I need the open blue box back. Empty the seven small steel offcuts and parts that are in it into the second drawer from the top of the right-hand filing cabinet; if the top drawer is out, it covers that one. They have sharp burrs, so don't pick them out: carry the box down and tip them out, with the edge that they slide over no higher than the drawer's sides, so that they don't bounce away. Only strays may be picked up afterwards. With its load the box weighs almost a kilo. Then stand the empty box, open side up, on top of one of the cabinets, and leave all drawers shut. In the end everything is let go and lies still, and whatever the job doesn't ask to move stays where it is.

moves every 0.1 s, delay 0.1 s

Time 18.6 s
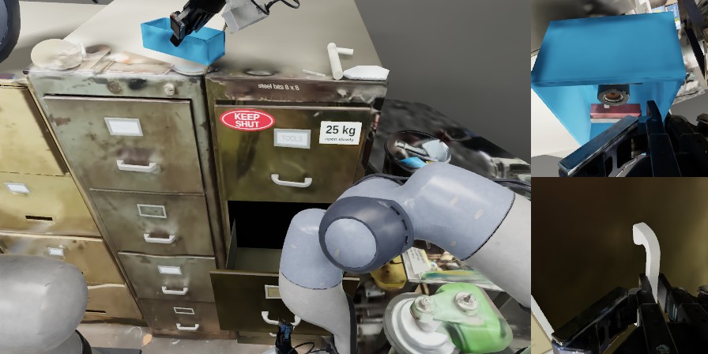C542 R513737361499543590484589458014e541598337 L451570438438575521459492409005e428516324

R500496463 L527477448506515502496
R501496480 L527478448507516502496
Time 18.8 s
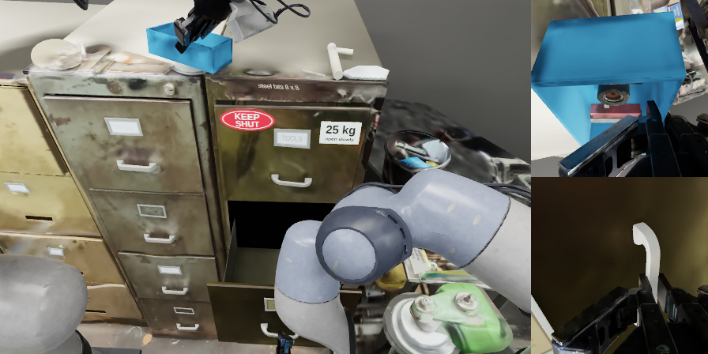C542 R512737353499543590484589457014e539599333 L456570429439575525454492412005e428514316

R502496494 L527480448507517502496
R502496503503500502490 L527482448507518501496
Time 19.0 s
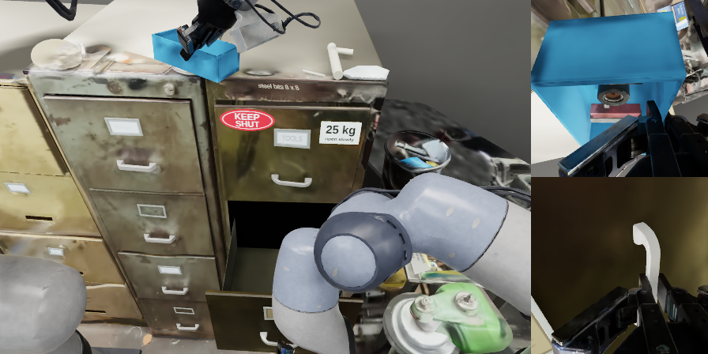C542 R512737348498544590484589457014e538599331 L460571421441575529448492415005e427513307

R503496507503501502490e497498494 L527486448507519501496
R503496507503501502490e497498494 L527488449507520501496
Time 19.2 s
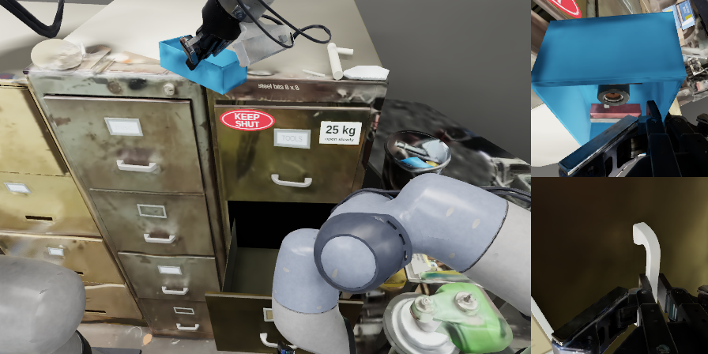C542 R512737348498544590484589457014e538599331 L464572412443575533442492419005e426512298

R502496507503501502490 L526495452507522501496
R502496507503501501490 L527500454506523500496
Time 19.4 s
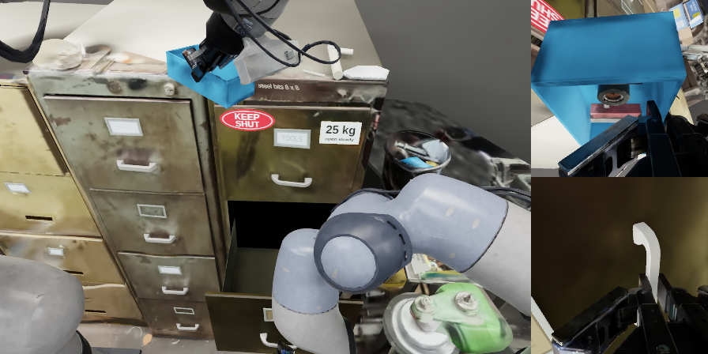C542 R512737348498544590484589457014e538599331 L468575404446575538435492424005e425513289

R502496507503501501490 L527509462505524498496
R503496507503501501490 L528516468504525496496
